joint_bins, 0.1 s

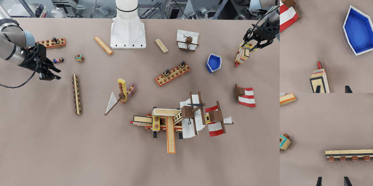R joints 46 -90 95 -37 136 -34, 385 -399 78, -9 40 -91, 98 22 0, 44. L joints -58 -55 -110 -135 -127 3, 257 732 139, 0 0 -100, -71 -70 0, 48. Camera 803 7 704, -42 7 -91, 6 100 5

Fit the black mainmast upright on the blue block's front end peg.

128 128 128 128 128 128 129 128 127 130 126 128 125 139
